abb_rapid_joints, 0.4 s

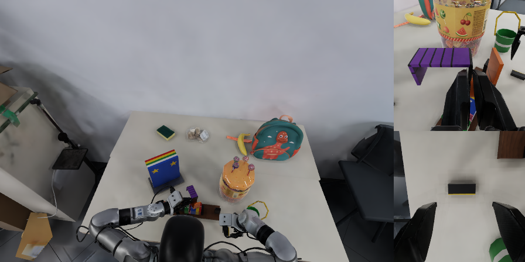R joints -84 -103 93 -35 35 26 47, 181 -198 54, 0 25 -97, 100 -3 -1, 57. L joints -71 78 -77 -40 -75 -1 8, 255 -5 151, 46 -84 -29, -87 -49 1, 4. Camera -78 -38 1030, 64 3 -77, 8 -100 3
T_ROB_R: MoveAbsJ [-83.6,-102.7,92.7,-34.6,35.4,25.8,46.5], vmax, fine, tool0;
T_ROB_R: g_MoveTo 56.5;
T_ROB_L: MoveAbsJ [-70.6,78.3,-77.3,-40.0,-75.0,-0.5,8.2], vmax, fine, tool0;
T_ROB_L: g_MoveTo 3.8;

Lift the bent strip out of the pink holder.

T_ROB_R: MoveAbsJ [-82.7,-101.3,93.3,-34.6,35.4,26.2,44.5], vmax, fine, tool0;
T_ROB_R: g_MoveTo 57.2;
T_ROB_L: MoveAbsJ [-70.6,78.4,-77.1,-40.3,-75.0,-0.8,8.1], vmax, fine, tool0;
T_ROB_L: g_MoveTo 0.0;
